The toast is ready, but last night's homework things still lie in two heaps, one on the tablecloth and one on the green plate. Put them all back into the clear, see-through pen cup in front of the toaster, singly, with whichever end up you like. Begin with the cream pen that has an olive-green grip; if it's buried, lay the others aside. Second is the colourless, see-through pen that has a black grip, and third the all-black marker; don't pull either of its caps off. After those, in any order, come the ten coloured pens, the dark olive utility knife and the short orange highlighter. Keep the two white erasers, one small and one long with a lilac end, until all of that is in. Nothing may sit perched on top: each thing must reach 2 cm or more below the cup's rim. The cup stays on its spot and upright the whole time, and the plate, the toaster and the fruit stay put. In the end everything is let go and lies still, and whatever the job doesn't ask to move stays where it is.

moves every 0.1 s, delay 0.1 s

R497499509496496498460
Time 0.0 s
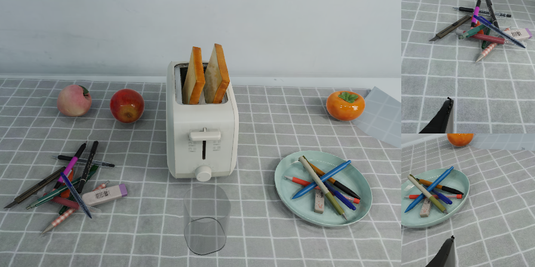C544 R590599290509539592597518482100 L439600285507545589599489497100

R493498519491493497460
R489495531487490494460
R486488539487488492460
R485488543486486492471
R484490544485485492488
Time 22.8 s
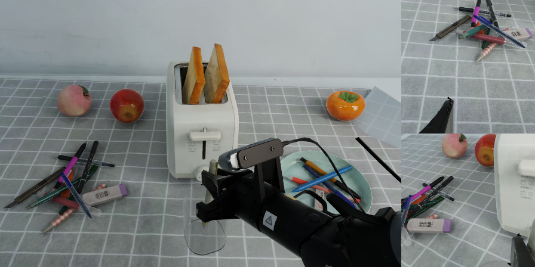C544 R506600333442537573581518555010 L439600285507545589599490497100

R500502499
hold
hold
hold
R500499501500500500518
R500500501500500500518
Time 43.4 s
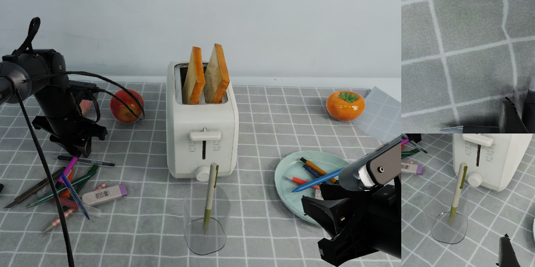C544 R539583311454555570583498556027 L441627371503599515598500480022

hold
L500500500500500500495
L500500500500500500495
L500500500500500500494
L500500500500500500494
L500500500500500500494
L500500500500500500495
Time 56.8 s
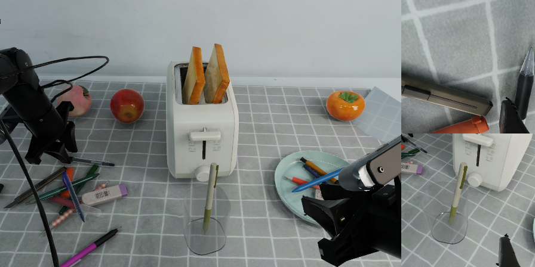C544 R539583311454555570583498556027 L436627367517598511520485597022

L501505499
L500502499
hold
hold
L500501500499500500495
L500501500499500500495
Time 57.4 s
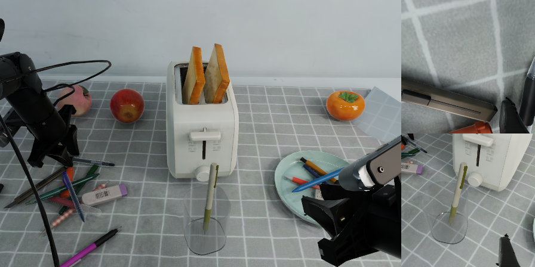C544 R539583311454555570583498556027 L437628367517598511520486597021

L500500500499500500494
L500500500499500500494
L500500500499500500494
L500500500500500500495
L500500500500500500495
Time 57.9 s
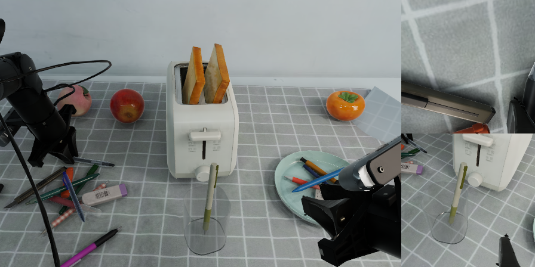C544 R539583311454555570583498556027 L436629367517598511520486597010

L500500500500500500495
L500500499500500500495
L500500499500500500495
L500500500500500500495
L500486499501500500507
L500473500
L506459497506504500500
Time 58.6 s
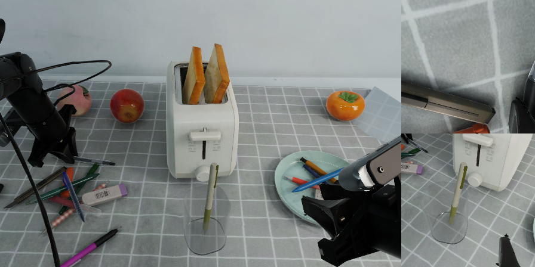C544 R539583311454555570583498556027 L436628367517598510520486597009

L513448495511509501500
L520453493515514502500
L525464492517518503500
L528473492518519504500
L529476492518519504500
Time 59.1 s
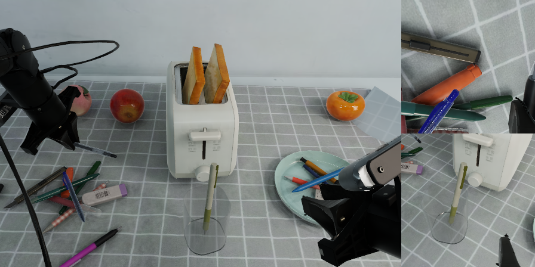C544 R539583311454555570583498556027 L442614363516597520536476590009

L529475493519519504500
L528474493519519503500
L528473493520519503500
L528473493520519504500
L529473493520518504500
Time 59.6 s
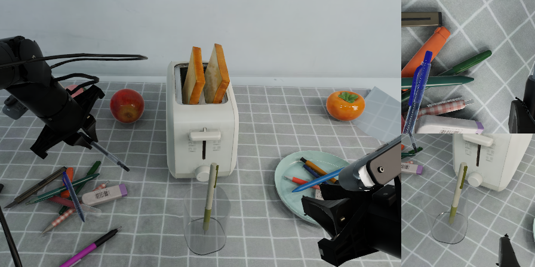C544 R539583311454555570583498556027 L454606358518592535561461569009

L529473493520518504500
L529473492520518504500
L528473492520518504500
L528472492520517504500
L528472491520517504500
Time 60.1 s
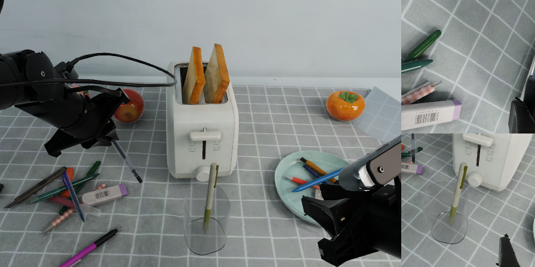C544 R539583311454555570583498556027 L466599354524584549579454540009

L529472491521516505500
L529471491522515506500
L529471491522513506500
L528470491523513507500
L528470490523513507500
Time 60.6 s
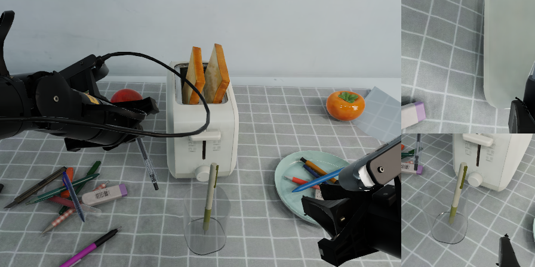C544 R539583311454555570583498556027 L479591349531572562589455509009

L528469490523513506500
L529469489523514504500
L530469489523515503500
L530469488523515503500
L530468488523515503500
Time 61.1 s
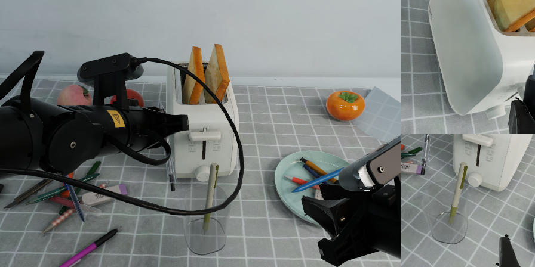C544 R539583311454555570583498556027 L491583344539557572591466478009

L531468488523515503500
L531467487523515502500
L531468486524515502500
L530467486524515501500
L528469487523513501500
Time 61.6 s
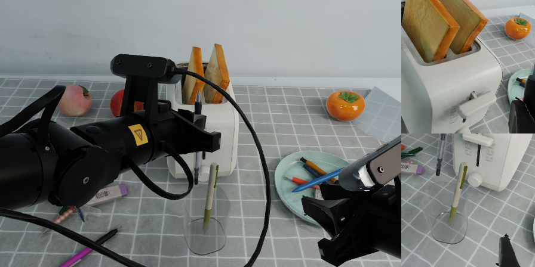C544 R539583311454555570583498556027 L504575338552540575585481451009

L526469487522511500500
L517477492515506499500
L507484496509502498500
L501490500504500498500
L499493501502499497500
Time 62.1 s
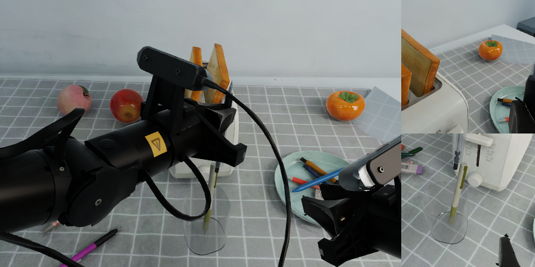C544 R539583311454555570583498556027 L512568335561526575578495438009

L499493501502499497500
L499493501502499497500
L499494500
L499496500
L500497500
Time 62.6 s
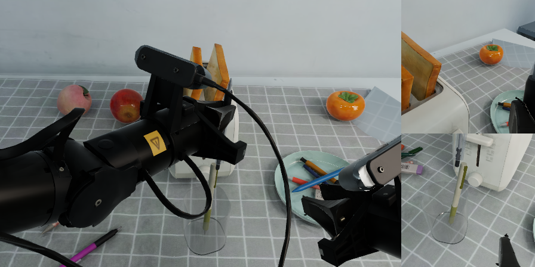C544 R539583311454555570583498556027 L512567335561524576579495438009

L500497500
L500498499
L500498499
L500498500
hold
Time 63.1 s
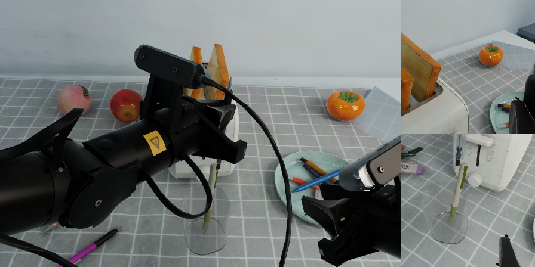C544 R539583311454555570583498556027 L512566335561524576579494439009

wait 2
L500512498
L500524496501501500500
L500537494
L500546494
L500535495
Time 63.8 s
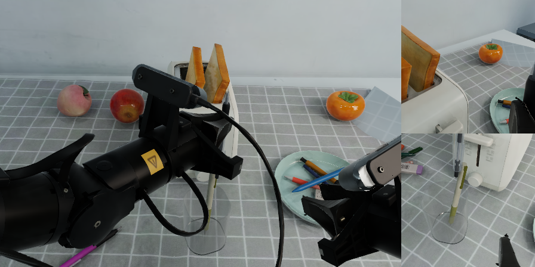C544 R539583311454555570583498556027 L512573333561522576578494438009

L500534496
L499536496
L499531496
L499531496499501500500
L499529497
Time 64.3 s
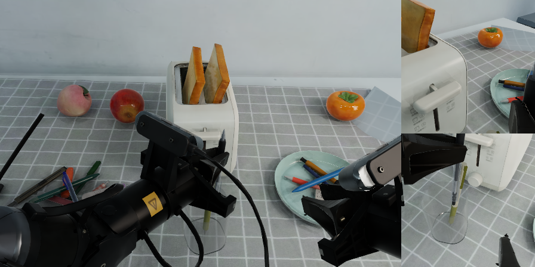C544 R539583311454555570583498556027 L511586331562522575578495438009

L499530496
L499525497
L499521497
L500518498
L500518498
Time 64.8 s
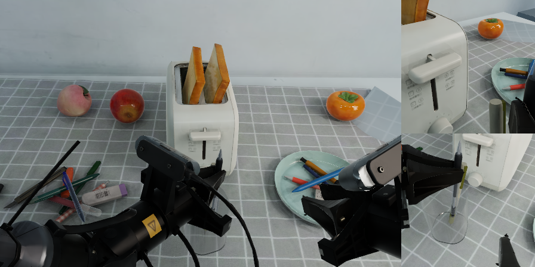C544 R539583311454555570583498556027 L511594330562521575578495437009

L500517497
L500516497
L500515497
L500515497
L500513497
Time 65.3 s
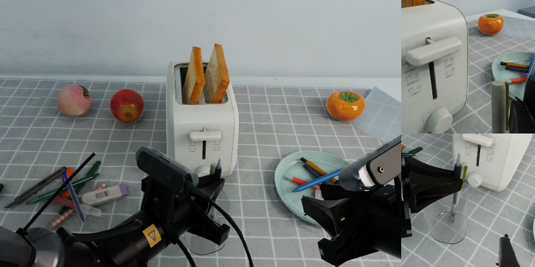C544 R539583311454555570583498556027 L511598330563521575577495437009

L500511497
L500508498
L500507499
L500507499
L500507499
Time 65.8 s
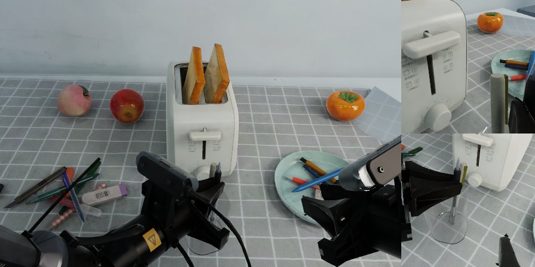C544 R539583311454555570583498556027 L511599329563521575577495437009

L500506499
L500504499
L500502499
hold
hold
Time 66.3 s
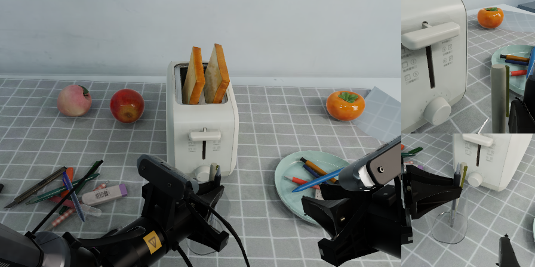C544 R539583311454555570583498556027 L511601329563523575577494437009

hold
L500500500500500500520
L500500500500500500520
L500500500500500500510
hold
hold
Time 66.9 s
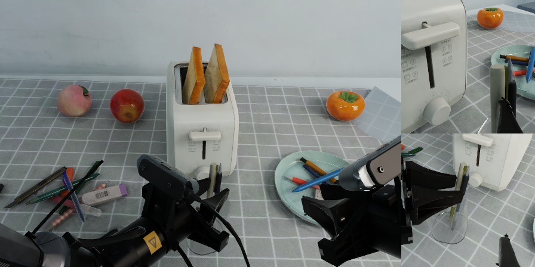C544 R539583311454555570583498556027 L511601329563522575577494437028

hold
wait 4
L495490495498500502500
L490480490497500503500
L478472487493499507500
L469470487490497510500
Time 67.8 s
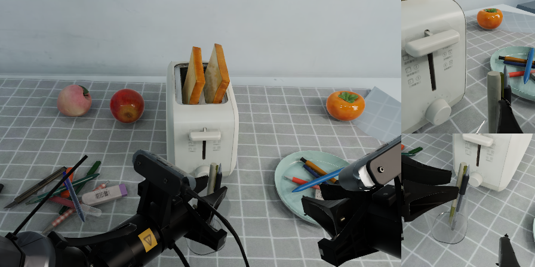C544 R539583310454555570583498556027 L509597327562524574577494437028

L460485493488494513500
L454501501486492515500
L464508503489494513500
L464510505489493513500
L462506508490492512500
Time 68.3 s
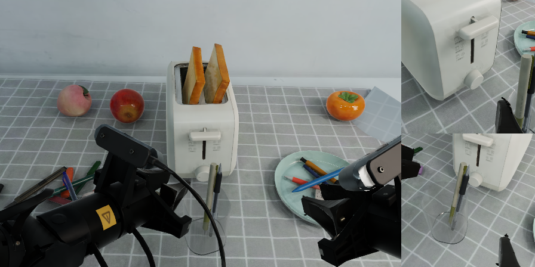C544 R539583310454555570583498556027 L495593325551545573583497444028

L468502508492493510500
L465503509491492510500
L462503509490492511500
L468502508492493509500
L466502507491493509500
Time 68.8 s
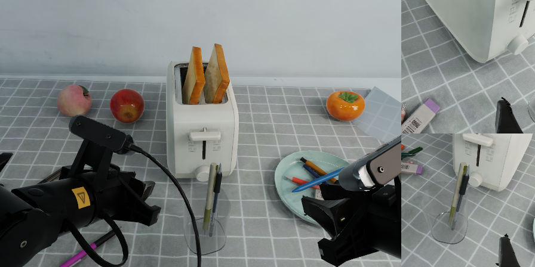C544 R539583310454555570583498556027 L481597327536562570589500455028

L462503508489493510500
L467501507491494508500
L466502506489493507500
L462504507487491507500
L468503506489493506500
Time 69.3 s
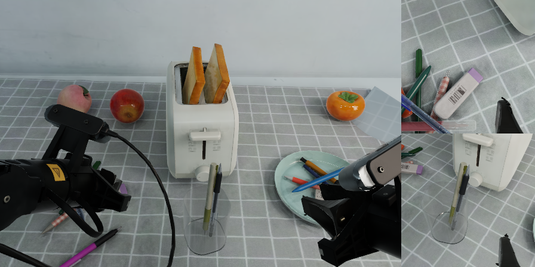C544 R539583310454555570583498556027 L467599329522574563593504463028

L465506506487493507500
L462508506485492508500
L467506505487494506500
L465507504486493506500
L461508505485492506500
